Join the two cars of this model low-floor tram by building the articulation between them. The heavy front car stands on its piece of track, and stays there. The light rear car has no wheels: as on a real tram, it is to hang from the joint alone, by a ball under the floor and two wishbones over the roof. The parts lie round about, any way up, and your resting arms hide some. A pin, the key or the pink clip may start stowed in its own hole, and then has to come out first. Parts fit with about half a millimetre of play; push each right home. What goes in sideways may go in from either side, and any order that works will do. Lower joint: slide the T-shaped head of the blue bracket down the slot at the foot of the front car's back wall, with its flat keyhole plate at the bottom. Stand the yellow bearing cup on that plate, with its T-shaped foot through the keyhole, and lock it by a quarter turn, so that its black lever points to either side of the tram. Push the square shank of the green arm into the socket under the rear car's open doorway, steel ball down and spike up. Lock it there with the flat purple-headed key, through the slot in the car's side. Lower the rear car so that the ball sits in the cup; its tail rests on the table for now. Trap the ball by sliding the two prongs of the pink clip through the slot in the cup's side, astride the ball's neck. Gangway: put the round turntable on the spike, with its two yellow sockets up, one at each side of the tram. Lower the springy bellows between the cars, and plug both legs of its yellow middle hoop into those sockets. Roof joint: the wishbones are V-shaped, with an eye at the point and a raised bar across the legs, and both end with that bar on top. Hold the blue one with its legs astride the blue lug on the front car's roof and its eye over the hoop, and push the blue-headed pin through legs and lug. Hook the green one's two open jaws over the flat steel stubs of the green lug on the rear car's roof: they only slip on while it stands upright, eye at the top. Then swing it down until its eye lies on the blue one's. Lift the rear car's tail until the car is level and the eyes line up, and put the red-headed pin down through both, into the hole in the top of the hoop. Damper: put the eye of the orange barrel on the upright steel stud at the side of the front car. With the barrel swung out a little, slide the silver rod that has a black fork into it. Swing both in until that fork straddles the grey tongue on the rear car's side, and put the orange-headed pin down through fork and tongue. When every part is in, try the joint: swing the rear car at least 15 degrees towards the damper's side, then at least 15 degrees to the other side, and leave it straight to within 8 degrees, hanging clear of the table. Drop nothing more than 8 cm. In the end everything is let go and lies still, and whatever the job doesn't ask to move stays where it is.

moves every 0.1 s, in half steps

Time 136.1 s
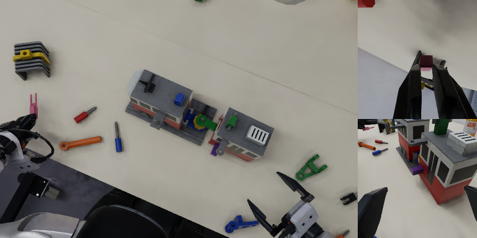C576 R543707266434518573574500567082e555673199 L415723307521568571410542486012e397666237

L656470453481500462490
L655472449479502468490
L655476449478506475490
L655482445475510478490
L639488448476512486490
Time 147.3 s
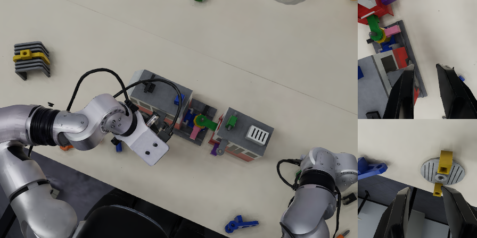C576 R564723254474586457596521485033e549665247 L484701290539592490436519426023e423663286

R541486534482490449500 L464446522445448465500
R532498519489492461500 L458444529447444464500
R524508505494496472500 L456442535449444463500
R523504497499500483500 L450438540453442464500
R516496502501500488500 L444438546455438463500
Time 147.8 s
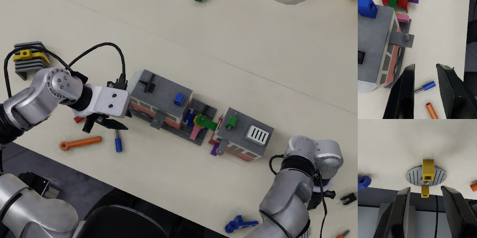C576 R566725255491586450599503488033e542669253 L472692297564574480479492403023e410660275

R512492508501498493500 L436434552462434464500
R511490506501498493500 L433430562468434466500
R512490508501498493500 L462440543489458474500e486492473
R511488506500498491500 L457440545501456478500e476556484
R511492506501498493500 L418472543493444488500e466592487
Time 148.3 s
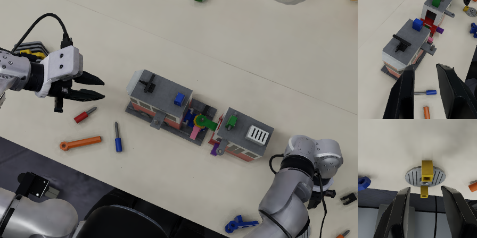C576 R567724256493586450599502488033e542669253 L462673309582557503512488401023e407649265

R506494504 L365522542479430507500e464604487
R505496502 L348532543486430517500e467604495
L363554525489450535500e476580506
L386570515487468549500e485530506
L429544503493488544500e481490497
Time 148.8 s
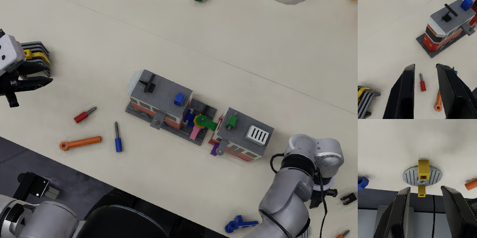C576 R568724256494587450599500489033e542669253 L436675316568565532548494412023e404661260

L473496503506498519500e484492503
L497490503505502507500e485494506
L501492502e485494506
L503494501e485494506
L503494501e485494506
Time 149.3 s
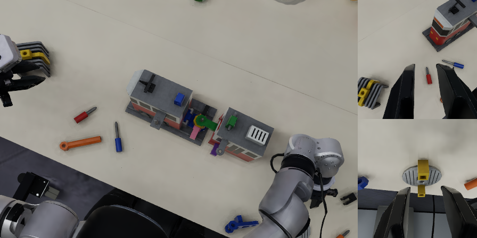C576 R568724256494587450599500489033e542669253 L434674316565567534548497412023e403660260

L502496499e485498506
Le485498505
Le485500505
Le485500505
Le485500505
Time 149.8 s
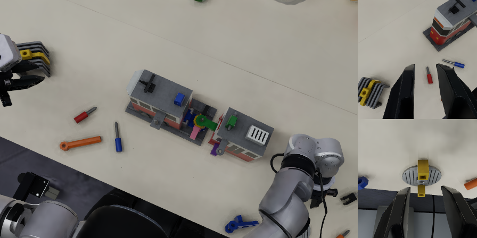C576 R568724256494587450599500489033e542669253 L434673316565568534548498412023e403660260

Le485500505
Le485500505
Le485502505
Le485502505
R498510495
R498518490
R494528485
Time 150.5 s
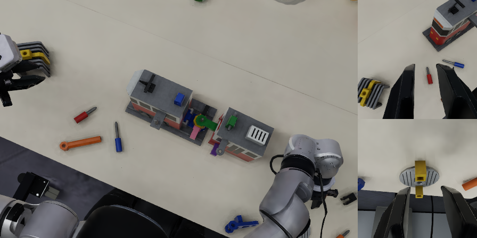C576 R569725256496587450599498490033e543669253 L434673316565568534548499412023e403660260

R490532482498504505500
R492522486498504505500
R493518490
R494518492
R493520488
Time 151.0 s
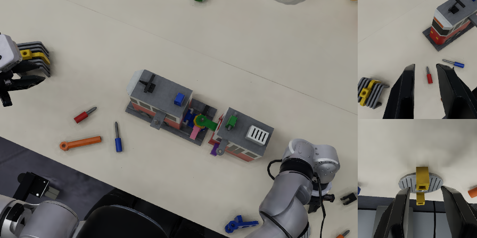C576 R568729253495586449599499489033e543671252 L434674316565568534548499412023e403660260

R493520488
R491520489
R492520486
R492516491
R492510492
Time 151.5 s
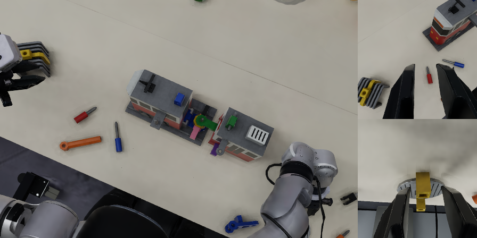C576 R568732252495586450599499489033e544672252 L434674316565568534548499412023e403660260

R493508494
R494506496
R494506496
R494506496
R495504498
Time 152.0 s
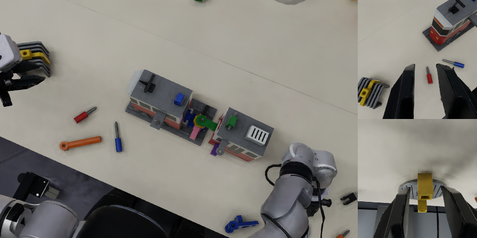C576 R567732251494586449599500489033e544673251 L434674316565568534548499412023e403660260

R497502499
hold
hold
R499500498500500500468
R500500500500500500468
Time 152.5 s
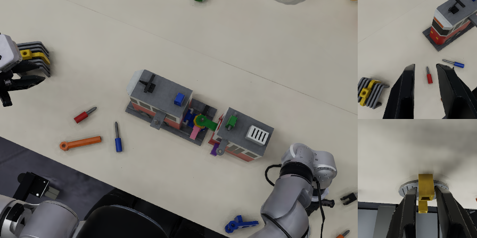C576 R567733251494586450599500488016e544673251 L434674316565568534548498412023e403660260

R499500498500500500482
R498500501500500500487
R498500501500500500487
R498500501500500500487
hold
hold
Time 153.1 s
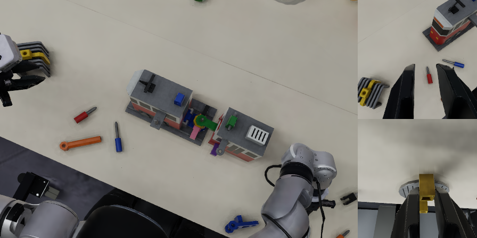C576 R567733251494586449599500488014e544672251 L434674316565568534548498412023e403660260

hold
hold
R500484500
R500468500
R497456499498496501490
R495456498497490503490
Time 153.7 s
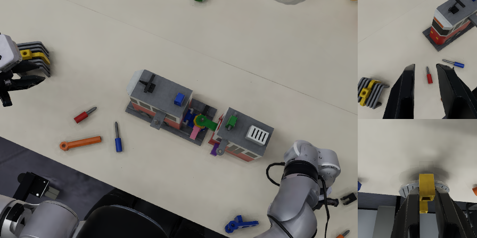C576 R567727252494587450599501490014e546666250 L434674316565568534548498412023e403660260

R482448499495474513490
R477440497495462519490
R461428500494444527490
R450422500493430529490
R434420505495422528490
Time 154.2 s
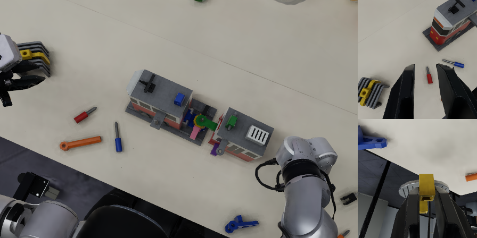C576 R559711254498586449595517525014e546649247 L434674316565568534548498412023e403660260

R427424504498420525490
R416432508501420522490
R410438513503420521490
R400448522506418519490
R396454526509418516490
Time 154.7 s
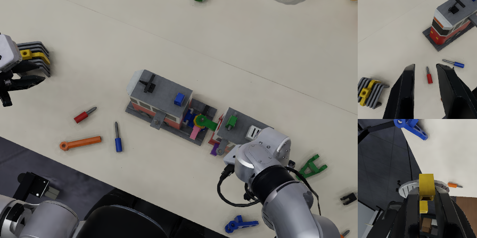C576 R541696258514588456562527574014e540633244 L434674316565568534548498412023e403660260

R391464530512418512490
R387470532514418511490
R392480537517418508490e439472516
R392488539518418505490e436478517
R398500541516420502490
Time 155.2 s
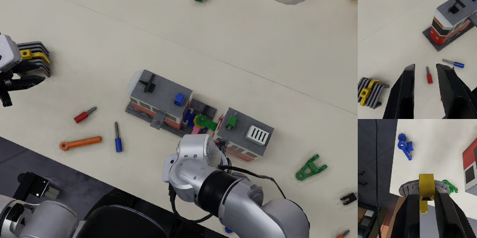C576 R518690266532593480507519598014e527626246 L434674316565568534548498412023e403660260

R403510543516420502490
R416518548518420501490
R428524554522418499490
R444534555523418498490
R454542555523418498490
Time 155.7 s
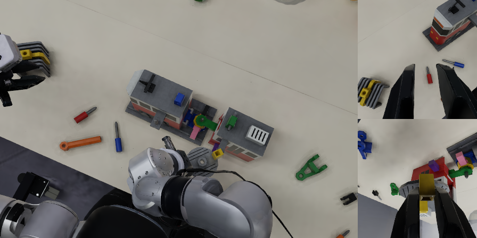C576 R503696275537592513451507587014e518628251 L434674316565568534548498412023e403660260

R474550555522422501490
R488554551522426501490
R505552546521434504490
R513550540519442505490e537530514
R517542530515454504490e537528510
